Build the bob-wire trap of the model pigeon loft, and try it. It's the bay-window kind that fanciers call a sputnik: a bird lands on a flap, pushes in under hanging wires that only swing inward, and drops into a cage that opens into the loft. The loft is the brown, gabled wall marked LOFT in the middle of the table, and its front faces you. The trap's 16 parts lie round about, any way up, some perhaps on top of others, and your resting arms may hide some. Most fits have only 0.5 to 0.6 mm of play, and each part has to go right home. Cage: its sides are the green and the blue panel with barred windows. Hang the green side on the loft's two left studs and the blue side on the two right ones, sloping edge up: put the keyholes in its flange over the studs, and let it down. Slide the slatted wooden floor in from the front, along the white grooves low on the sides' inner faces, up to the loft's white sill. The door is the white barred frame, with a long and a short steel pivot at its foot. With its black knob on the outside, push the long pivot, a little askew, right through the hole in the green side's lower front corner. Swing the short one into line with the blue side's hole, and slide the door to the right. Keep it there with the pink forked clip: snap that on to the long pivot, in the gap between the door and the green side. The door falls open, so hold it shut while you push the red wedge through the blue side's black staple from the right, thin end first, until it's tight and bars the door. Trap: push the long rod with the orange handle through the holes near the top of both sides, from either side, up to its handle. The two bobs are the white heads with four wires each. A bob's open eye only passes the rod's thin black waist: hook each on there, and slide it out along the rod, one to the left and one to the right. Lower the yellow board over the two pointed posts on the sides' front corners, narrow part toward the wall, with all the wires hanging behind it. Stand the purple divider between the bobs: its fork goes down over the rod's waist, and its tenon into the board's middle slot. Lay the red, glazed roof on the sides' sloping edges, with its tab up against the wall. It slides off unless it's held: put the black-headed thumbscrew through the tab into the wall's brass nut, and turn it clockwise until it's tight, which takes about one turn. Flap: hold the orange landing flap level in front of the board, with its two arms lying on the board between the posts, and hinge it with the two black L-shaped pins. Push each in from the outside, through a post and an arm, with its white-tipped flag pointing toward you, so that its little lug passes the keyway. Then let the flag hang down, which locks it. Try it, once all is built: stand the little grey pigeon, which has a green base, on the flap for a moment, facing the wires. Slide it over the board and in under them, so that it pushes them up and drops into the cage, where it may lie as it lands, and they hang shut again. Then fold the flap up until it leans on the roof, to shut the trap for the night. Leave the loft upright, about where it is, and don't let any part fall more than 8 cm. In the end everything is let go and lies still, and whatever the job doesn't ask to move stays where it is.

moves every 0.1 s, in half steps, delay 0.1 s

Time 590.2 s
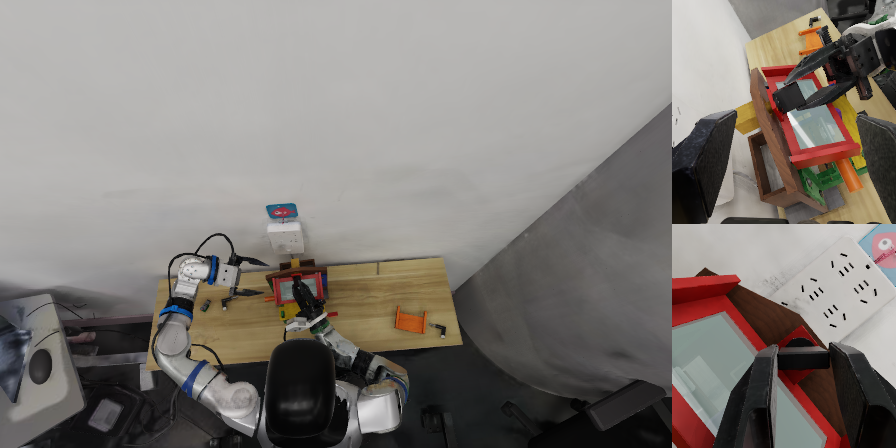C564 R476741322453470583566426511026e536742261 L457722319589545502483537409063e416698275

R501500503488500550490
R502500501488500550490
R502500501488500550490
R502500501489498544490
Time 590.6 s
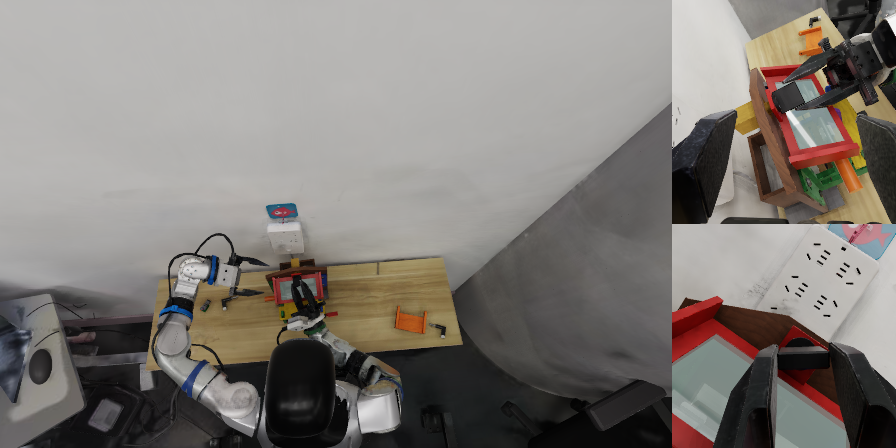C564 R476741323463462585584448514026e532744261 L457722319589545502483537409063e416698275

R502500501489498539490
R500498500492498525490
R498498499495500515490
R498498499496500507490
